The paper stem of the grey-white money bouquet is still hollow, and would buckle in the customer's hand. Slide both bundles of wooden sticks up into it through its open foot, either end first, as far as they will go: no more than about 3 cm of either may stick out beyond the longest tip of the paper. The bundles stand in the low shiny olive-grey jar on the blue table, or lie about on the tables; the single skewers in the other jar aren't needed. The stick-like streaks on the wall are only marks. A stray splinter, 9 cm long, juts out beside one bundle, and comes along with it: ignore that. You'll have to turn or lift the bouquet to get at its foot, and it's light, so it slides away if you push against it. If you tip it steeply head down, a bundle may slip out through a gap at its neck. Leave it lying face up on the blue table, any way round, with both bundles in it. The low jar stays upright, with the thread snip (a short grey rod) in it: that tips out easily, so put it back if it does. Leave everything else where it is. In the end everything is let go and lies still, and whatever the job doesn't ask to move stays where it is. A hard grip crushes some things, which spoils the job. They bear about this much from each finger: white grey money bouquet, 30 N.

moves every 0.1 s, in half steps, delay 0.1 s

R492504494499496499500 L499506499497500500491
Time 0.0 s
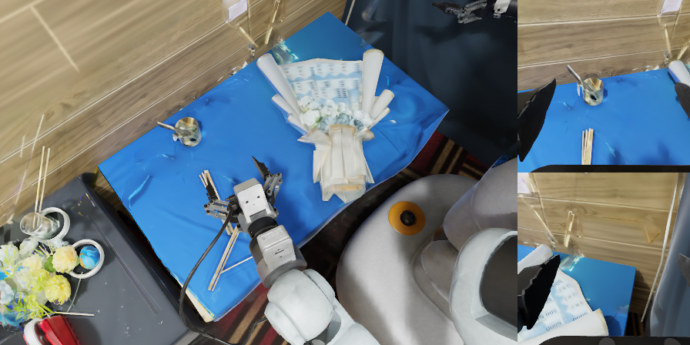C567 R606660437420525555556500583092e717670328 L484662326459528587590500543093e572659193

R482510489499492496500 L499512499495500497492
R459524475496480490489e542456556 L499518496493500495484e479466479
R443534463494472484490e555438585 L497518494492500497488e473456473
R428552449493460477483 L496532493486500496477
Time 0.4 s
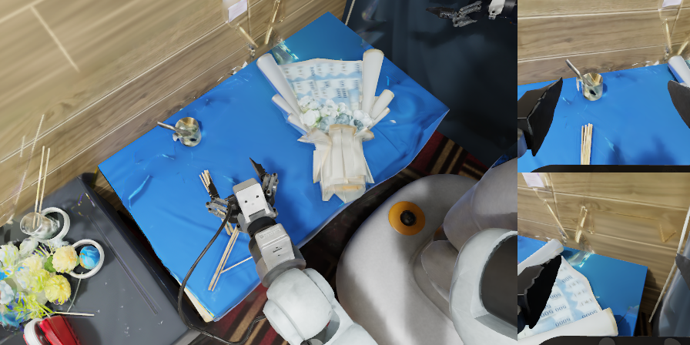C567 R596664431415533540542498591083e722662342 L484666326460534585590501543075e568655191

R419560439492452473488 L495540491483498493482
R423562438492448470488e523396667 L495548488481498490477e454450479
R431560438496446469492e508366680 L496550490479500489485e443436476
R448564445500446467495 L494560487474500489488
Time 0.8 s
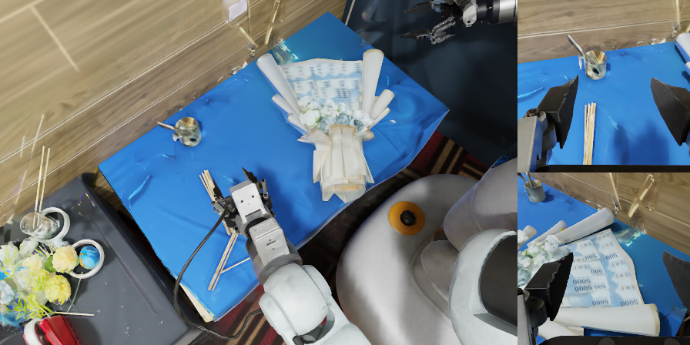C567 R581676417414551506505497600070e724644370 L483675323462548579590500543051e559647188

R459564451500446467500 L491566484472498487494
R472560466505446466500e430432629 L492568485472500487500e428444497
R484560479509446465500e410530591 L492568485472500487500e419430500
R486554491512440465500e391572579 L491570481470500487500
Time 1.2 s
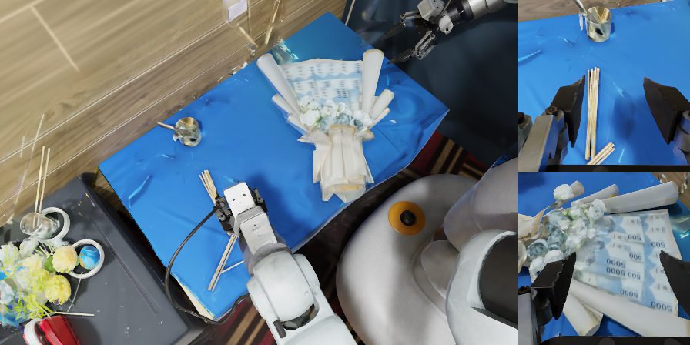C567 R577687409430568480469497595069e712633394 L481688320467566567590500544047e545636188

R484548501513436467500e373566583 L493570480471498486500
R492540521517438468500e374536581 L492562485475498487500e419432521
R495532534519444473500 L494558484477500489500e423430525
R503530548520448477500 L492550485479500492500
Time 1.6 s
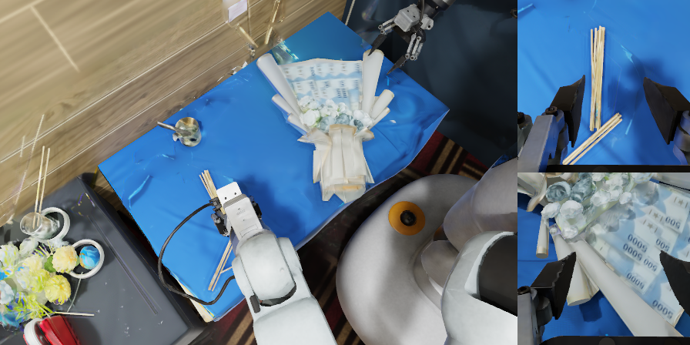C567 R577695411456583465434497575069e694639406 L481699318473578556590500544047e532626191

R501530555521448479500 L491544487481498493500
R501524564521454481500e418432555 L496536490485498492500
R502520565519458483500e428408551 L496526493490500495500e463462522
R507514556515472487500 L496522493492500497500e471466518
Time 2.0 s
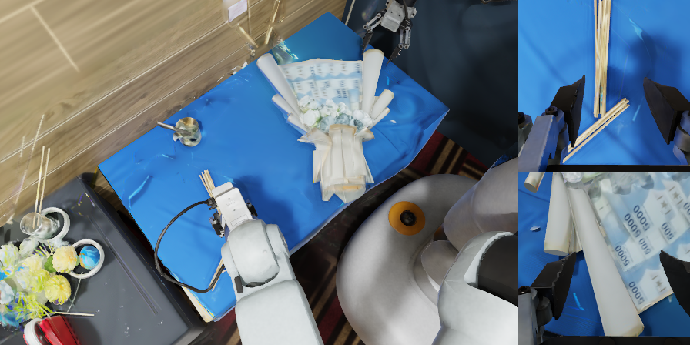C567 R577700421480592466412498547069e678634415 L480706316476585548589500545047e523619196

R504508537509484492500 L496518493492500497500
R503504519504492496500 L496508498
R502502509 L497502497
hold
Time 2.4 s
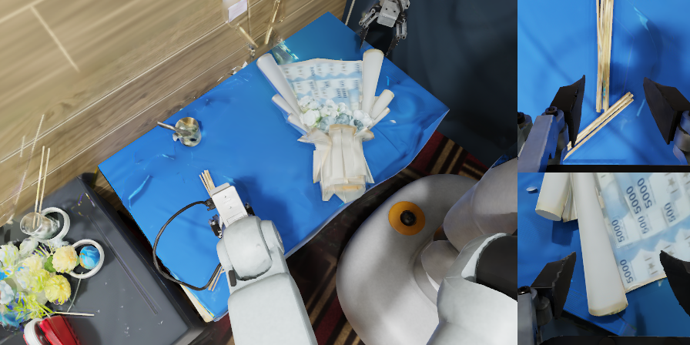C567 R578701426486594469408500540069e673627418 L479708316477586545589500545047e519615198

hold
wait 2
R504510504500496500500 L500514497500500500495
R509520508500492500500 L500526494500500500495
R520544517500484500500 L499558487500502500489
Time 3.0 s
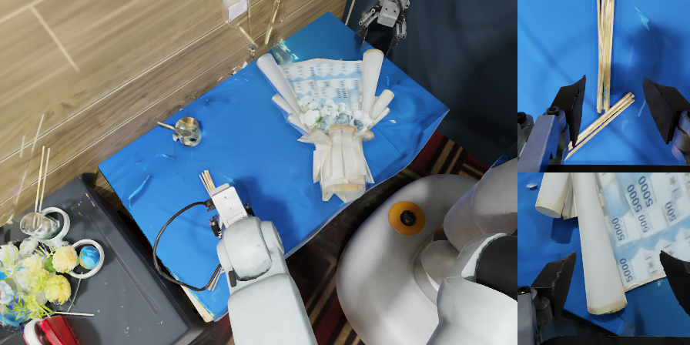C567 R579703427487594468406499535069e672627419 L479711315477586546589500545043e518614200

R530564522500476500500e488490505 L498578483500502500489
R529576517499478499500e486488505 L497582484496500498489
R525572513500482497500 L495568494496500498492
R510564499500490497500 L491550505497502500494
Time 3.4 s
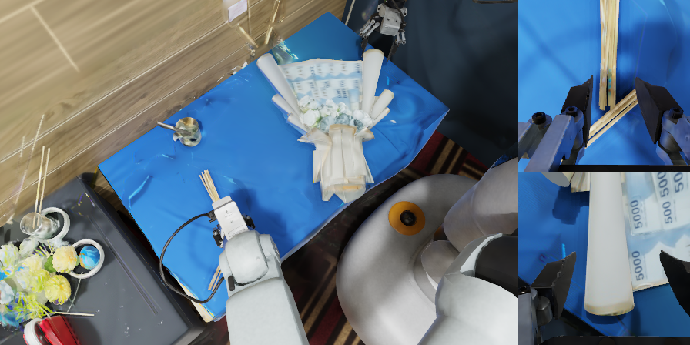C567 R583715430491594466402499522069e670627419 L478724314477586546590500545031e513611204

R502560487 L493542507
R499548484500500500495e491494502 L492532509
R501538486500500500495e493486504 L493528507
R503518495501500499489 L496518501500498500494
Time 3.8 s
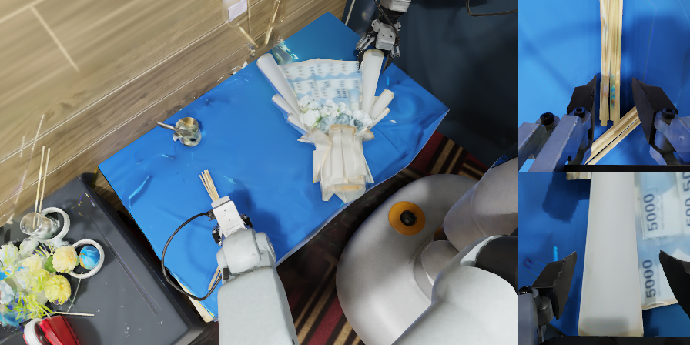C567 R583726427493594466402500521065e668628419 L477730317477586545590500544028e506607212

R500504497500500500489 L499508499500500500494
R499500499500500500489 L500504497500500500489
R499500499500500500489e494480505 L500504497500500500489
R499500499500500500489e494480505 L501504499499500501489
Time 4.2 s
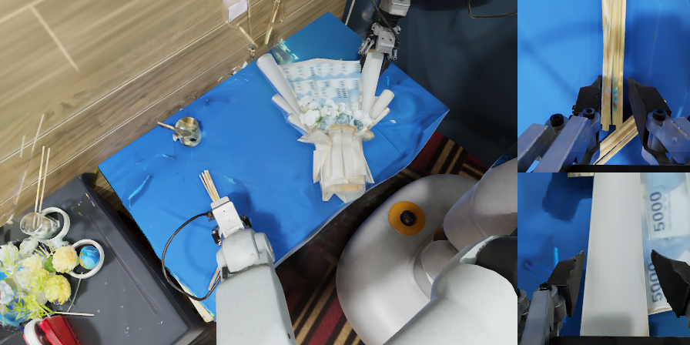C567 R583726427493594466402500521051e668626420 L477731316477586545589500545016e505607214

R501500501500500500489 L501504499499500501490
R500500500500500500489 L501502501500500500492
R500500500500500500489 L503500500500500500494
R500500500500500500489 L503500500500500500495
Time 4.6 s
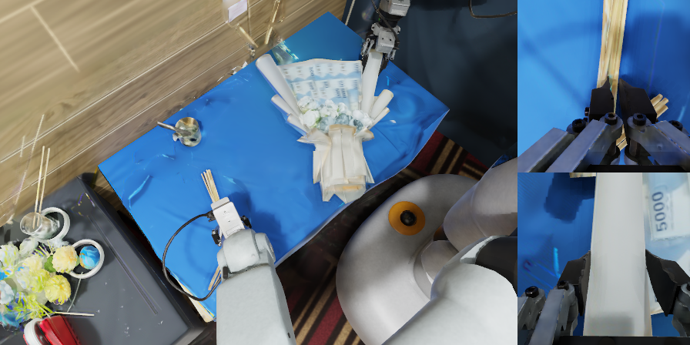C567 R583726427493594466402500521041e667625420 L477731316477586545589501545006e504607214

R500500500500500500489 L500500500500500500495
R500500500500500500489 L499500499500500500495
R499500499500500500489 L500500500500500500504
R499500499500500500494
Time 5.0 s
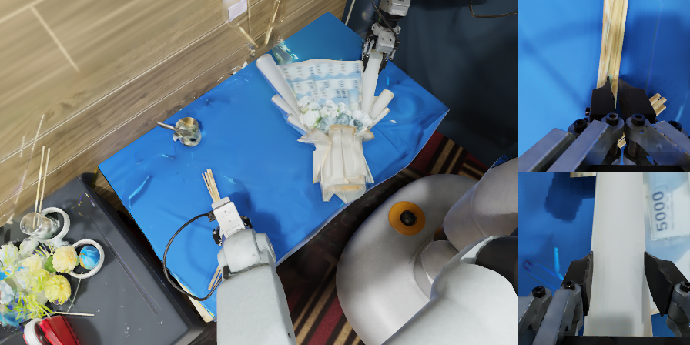C567 R584726427493594466402500521039e668625420 L477731316477586545590501545006e505607214

R509498495500506500494 L500486500
R520498490500514500494 L500472500500504500500
R544496474499530501504 L498450504500508500500
R559496461499540501500 L498436507503510500500
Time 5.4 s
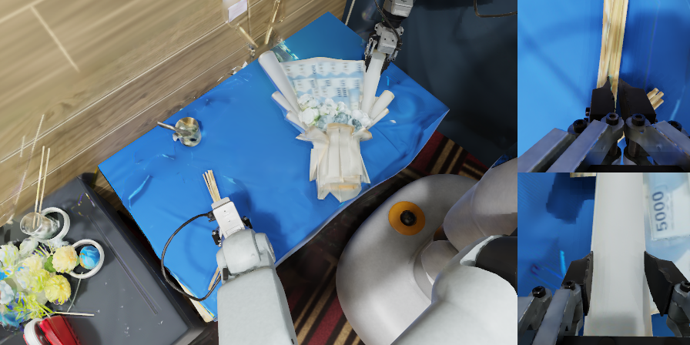C567 R589726424487594468407500536039e678623417 L477726315479587544591501541006e508609209

R565496447500544500500 L499454511504524502500
R559496440500546500500 L504482510503538500500
R551496433499544501500 L500498506500552500500
R545498430499544501500 L494500503499560501500
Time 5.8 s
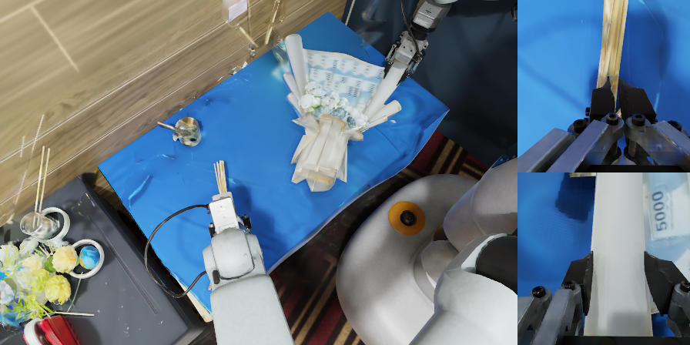C567 R599726416479594474422500562039e694620412 L480722317493586550599499516006e510609207

R535500428499544501500 L493498504500562503500
R530500428500544500500 L493500501501564501500
R520502442499532499500 L494502500499564501500
R514502455497520500500 L495506497497564503500
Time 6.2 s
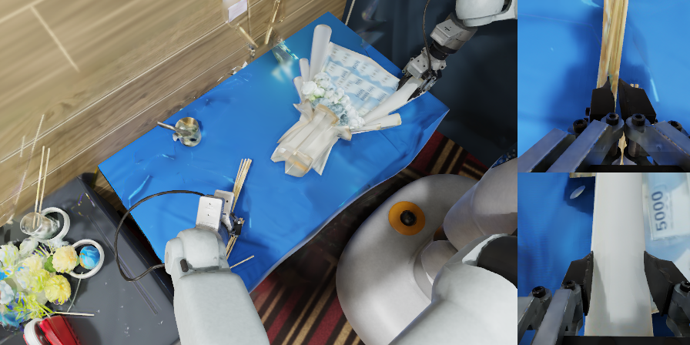C567 R605726404471594481444499583039e706617405 L481722318516586549595500468006e503605217

R507502478499510501500 L496504498499562501500
R506500489 L496506496499560501500
R504500496 L493506495499544501500
L493504498499528501500
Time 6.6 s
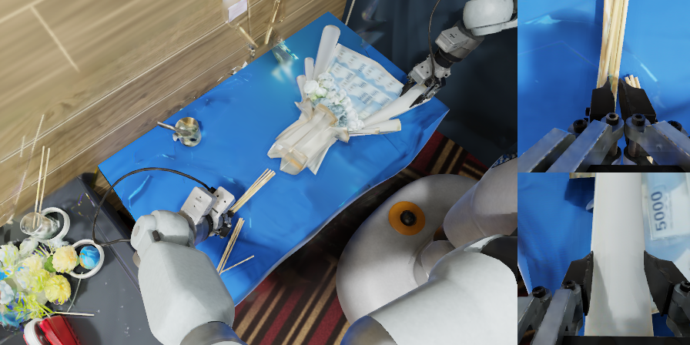C567 R605726402470594482447499585039e709616403 L482722319534586538574501433006e496601230

L494502500499512501500
L496500501
hold
hold
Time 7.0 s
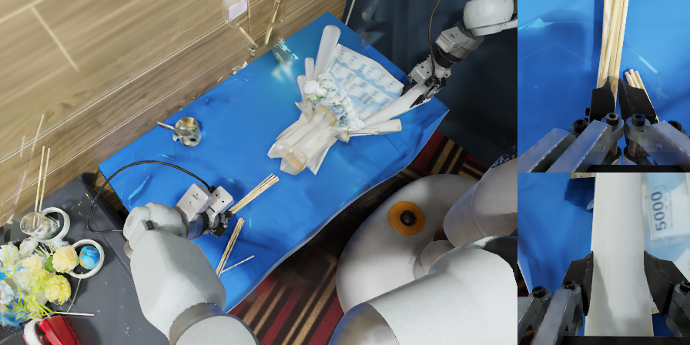C567 R605726401470594482448499585039e709616403 L482723318535586536571500429006e494600234

L509500510500498500500
L519500518500496500500
L543498536500492500500
L559496552501490499500
L572494559501494499500
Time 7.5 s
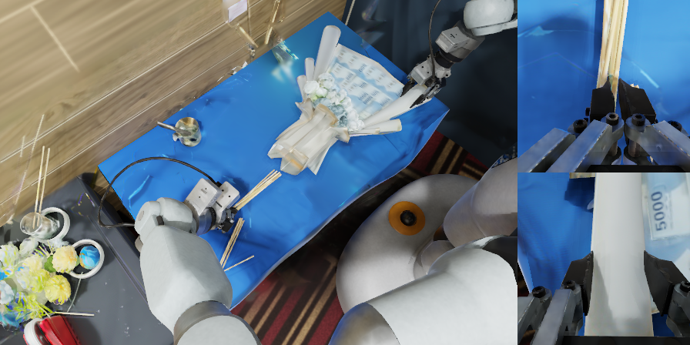C567 R605726401470594482448499585039e709616403 L488723324533587537575500434006e494600235

L568496558501496499500
L567494561
L565498558
L562498557
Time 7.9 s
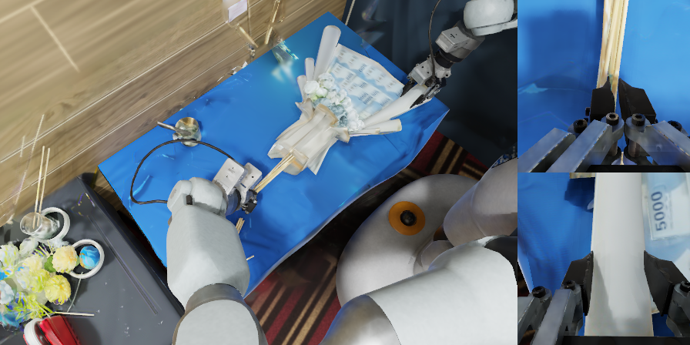C567 R605726401470594482448499585039e709616403 L501723337532587539576500435006e492599241

L558498553
L551498548
L548500545
L543500539
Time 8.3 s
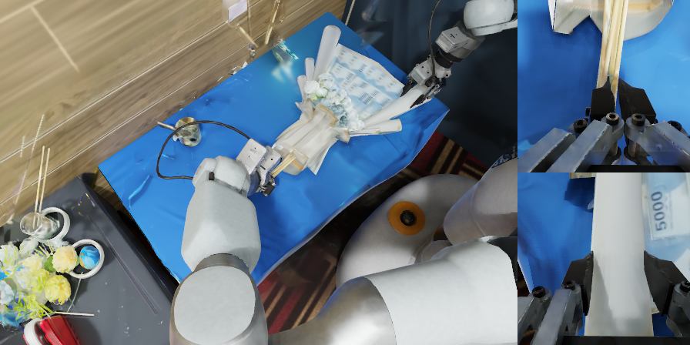C567 R605726401470594482448499585039e709616403 L509723345532586539576500435006e491599247

L540500536
L536502535
L535502533
L530502527
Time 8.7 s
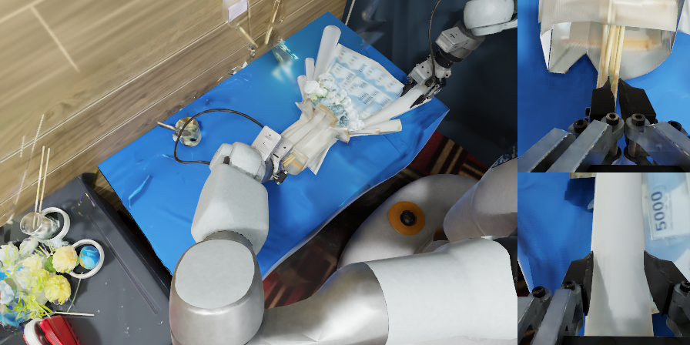C567 R605726401470594482448499585039e709616403 L517723353532586538576500435006e490600254

L527502524
L516500515
L508498506
hold
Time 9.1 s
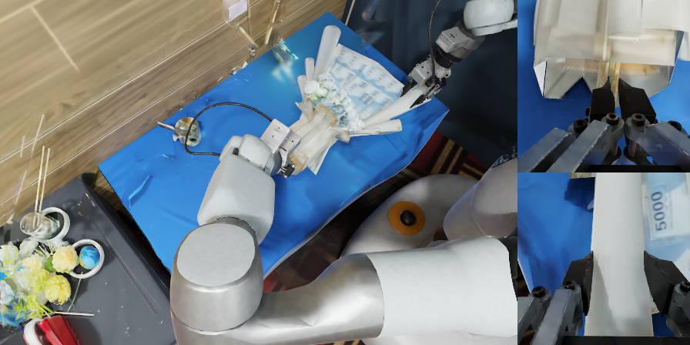C567 R605726401470594482448499585039e709616403 L519724355533586538576500435006e489600257

hold
L504498504
L507500507
L507500505500500500514
L504500502500500500513
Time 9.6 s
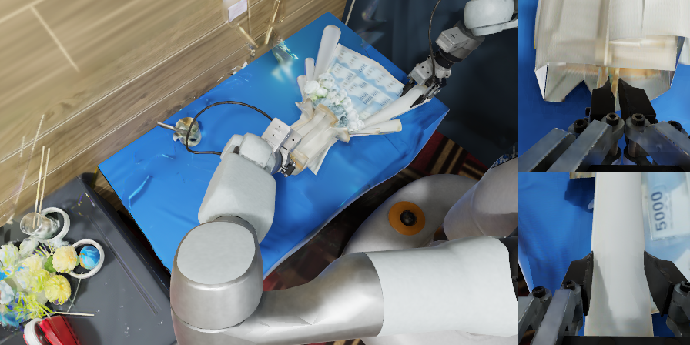C567 R605726401470594482448499585039e709616403 L520723356533586538576500435007e489600258

L501500501500500500511
hold
hold
hold
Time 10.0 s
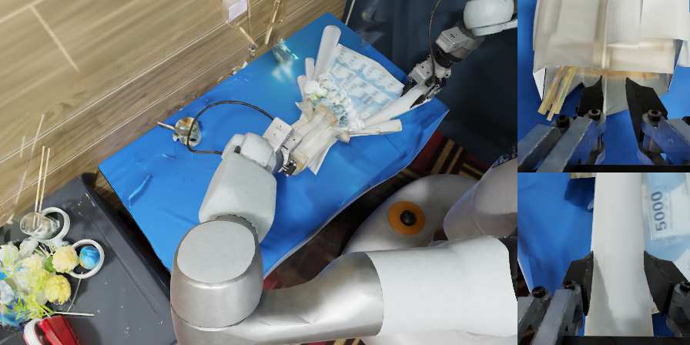C567 R605726401470594482448499585039e709616403 L520723356533586538576500435018e489600258

hold
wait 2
L493490493
L488480487
L473452473497498503500
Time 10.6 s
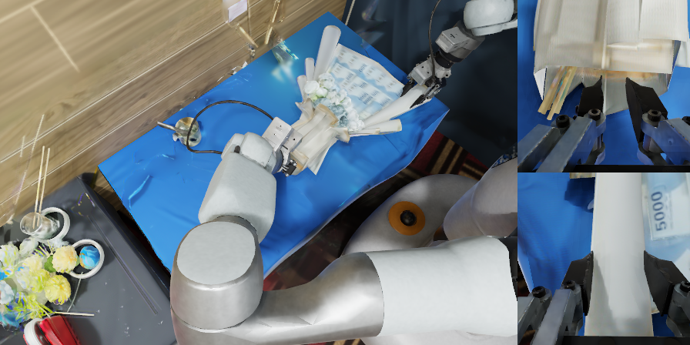C567 R605726401470594482448499585039e709616403 L519721355533586539576500435018e490598255

L464432460496498504500
L461402462495496507510
L467388463491494508510
L470382463487494512518
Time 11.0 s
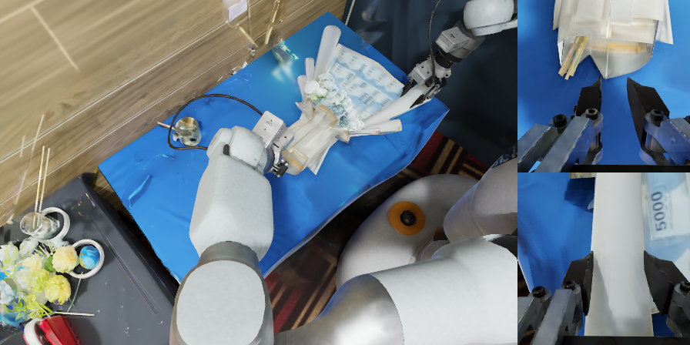C567 R605726401470594482448499585039e709616403 L512704347528590534578500438025e493592244

L468386459484492515513
L465420451478490517512
L458452447473488521507e521432505
L449482430463484525500e534376556
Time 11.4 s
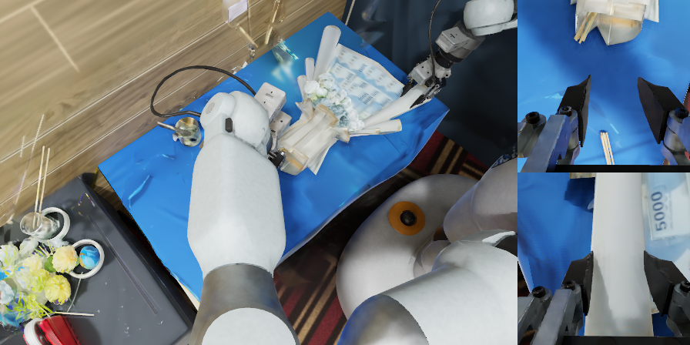C567 R605726401470594482448499585039e709616403 L504688337514597521583500444040e499579241

L438492421457480527500
L438514421460482525500
L443532433465484521500e544412619
L457570442469486514500e518464626
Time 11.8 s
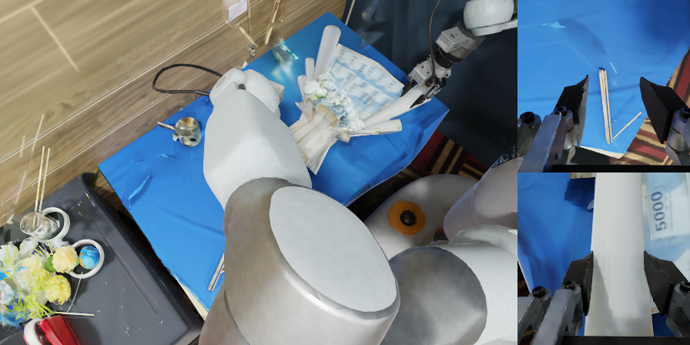C567 R605726401470594482448499585039e709616403 L494690324498600495589500455041e505560258

L458598449472488514500
L470606454478490509500
L479596468484494506500e485544591
L486566481488496505500e500524578
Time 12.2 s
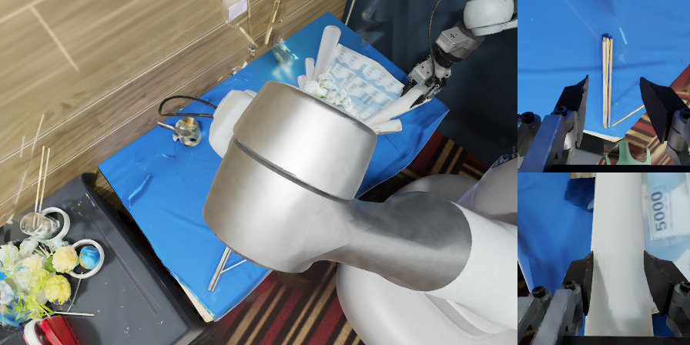C567 R605726401470594482448499585039e709616403 L488709316491598480592500461041e504561278

L490542485493498504500
L490518495
L496506496e506498516
Le509494513
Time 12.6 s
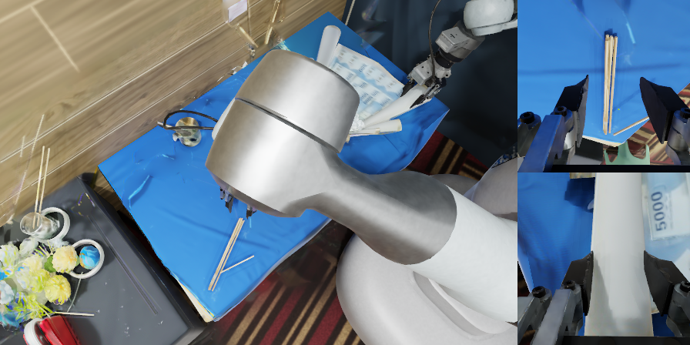C567 R605726401470594482448499585039e709616403 L487714314490597477592500462041e504564286

L496498498
hold
hold
L497512497
L497524494
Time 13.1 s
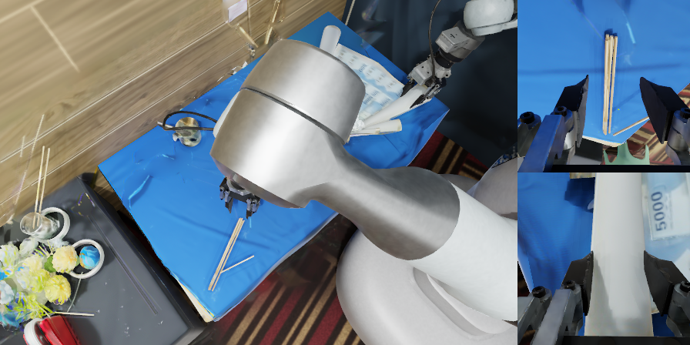C567 R605726401470594482448499585039e709616403 L486715315490597477592501462041e505564289

L498550489499500499494e502522547
L498570486499500499494e502534560
L492562483499502501489
L495548483499500501489
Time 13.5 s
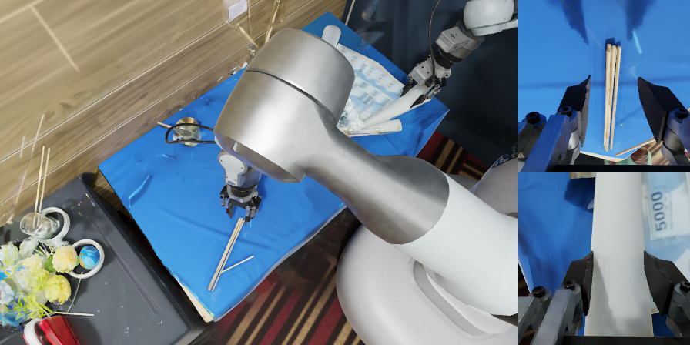C567 R605726401470594482448499585039e709616403 L486726312490597477592500461035e505569296

L496534490500500500491e509518540
L499530493499500499495e514514546
L495514494499502501489
L497506497500500500489
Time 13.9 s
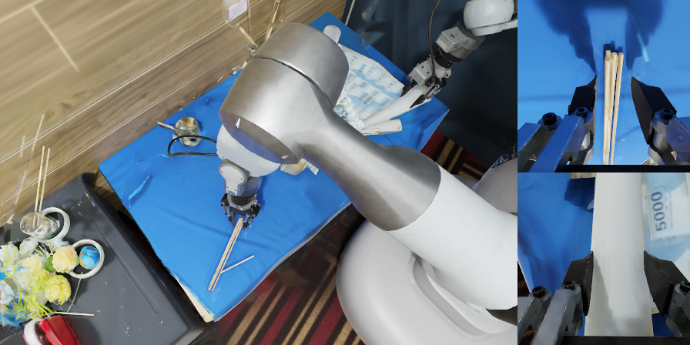C567 R605726401470594482448499585039e709616403 L485731311490597477592500461025e505572301

L499502499500500500489e510498518
L501502499500500500489e511498522
L500502497500500500491
L500502497500500500493
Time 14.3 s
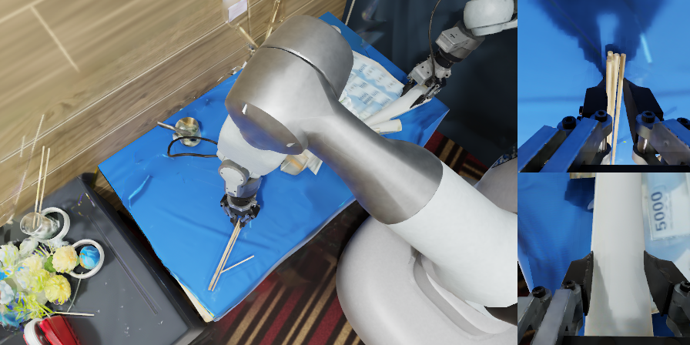C567 R605726401470594482448499585039e709616403 L485731311490597477592501461008e506572303

L501500499500500500495
L501500499500500500495
L501502499500500500495
L500500500500500500495
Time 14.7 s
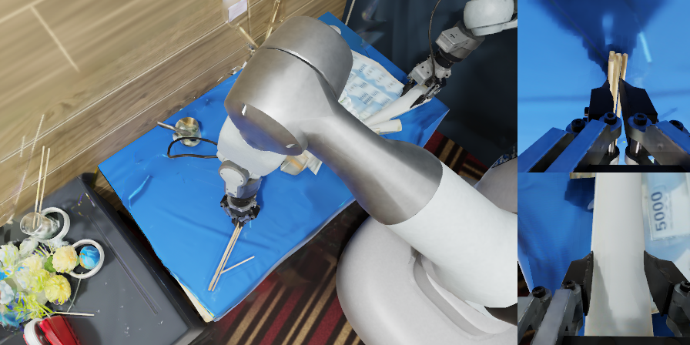C567 R605726401470594482448499585039e709616403 L485732311490597477592501461007e507571303

L500500500500500500504
hold
L500488500500504500500
L500474500500508500500
L499452501500518500500
L500440503500528500500
L500460503500540500500
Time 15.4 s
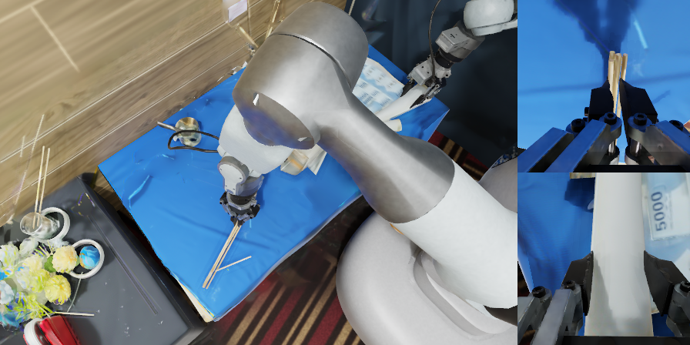C567 R605726401470594482448499585039e709616403 L484723311486597479586501450007e509567302

L500486500499548499500
L502500496497558500500e497494484
L497498500499564501500e490492474
L504500504500564497500
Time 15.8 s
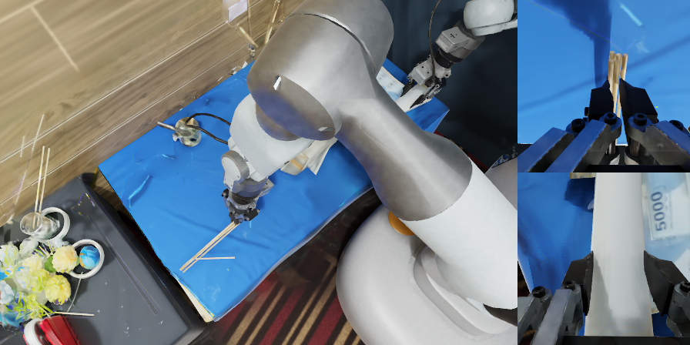C567 R605726401470594482448499585039e709616403 L483722311478596485559501419007e512562301

L504500504500564497500
L499500499500564500500e499492487
L499500499500564500500e493494477
L501502499500564500500
